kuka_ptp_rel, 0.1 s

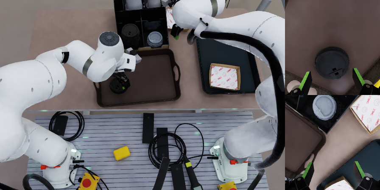R joints 17 -3 9 -117 1 116 -19, 493 -175 168, 0 0 -100, 71 -70 0, 87. L joints -28 -16 -15 -150 -5 135 11, 307 126 51, -1 0 -100, -75 -66 0, 87. Camera -174 29 1066, 37 -1 -93, -2 -100 1

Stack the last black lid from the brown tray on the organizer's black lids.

R: GRIP(87.6)
L: PTP_REL {A1 0.08, A2 1.30, A3 -0.16, A4 -0.42, A5 0.28, A6 1.75, A7 -0.30}
L: GRIP(87.6)
